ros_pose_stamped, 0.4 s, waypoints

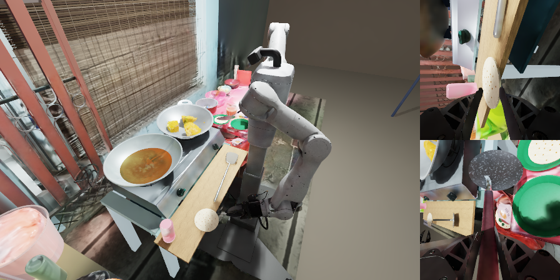R 151 -397 415, 26 63 -73, 3 -76 -65, 20. L 12 411 245, 88 35 -32, -27 -18 -95, 28. Camera -119 907 1103, 33 -71 -62, -91 -42 0
right_pose: {position: {x: 0.1511, y: -0.3972, z: 0.4145}, orientation: {x: -0.930, y: 0.030, z: -0.127, w: 0.344}}
right_gripper: {position: 0.0195}
left_pose: {position: {x: 0.0120, y: 0.4112, z: 0.2447}, orientation: {x: -0.686, y: 0.433, z: -0.347, w: 0.471}}
left_gripper: {position: 0.0278}

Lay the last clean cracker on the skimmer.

right_pose: {position: {x: 0.1511, y: -0.3972, z: 0.4146}, orientation: {x: -0.930, y: 0.030, z: -0.126, w: 0.344}}
right_gripper: {position: 0.0000}
left_pose: {position: {x: 0.0031, y: 0.4203, z: 0.2454}, orientation: {x: -0.673, y: 0.410, z: -0.320, w: 0.527}}
left_gripper: {position: 0.0276}
